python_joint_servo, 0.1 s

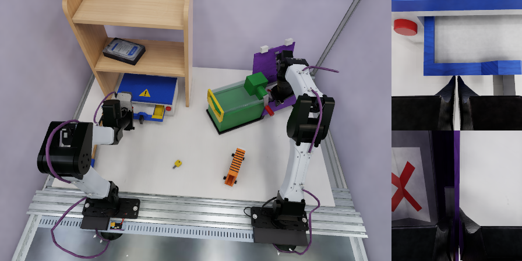R joints 0 131 117 -64 21 60, 476 -339 89, 19 -35 -92, -89 -46 0, 4. L joints 2 90 29 26 4 3, 373 306 44, 83 -4 -56, -5 -100 0, 0. Camera -180 0 888, 52 2 -85, 6 -100 2
right.servo_j([-0.003, 2.293, 2.037, -1.123, 0.364, 1.049])
right.gripper.move(0.004)
left.servo_j([0.030, 1.575, 0.511, 0.462, 0.071, 0.053])
left.gripper.move(0.000)

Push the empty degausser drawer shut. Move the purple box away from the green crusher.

right.servo_j([-0.004, 2.266, 2.040, -1.126, 0.363, 1.048])
right.gripper.move(0.000)
left.servo_j([0.028, 1.657, 0.625, 0.509, 0.060, 0.052])
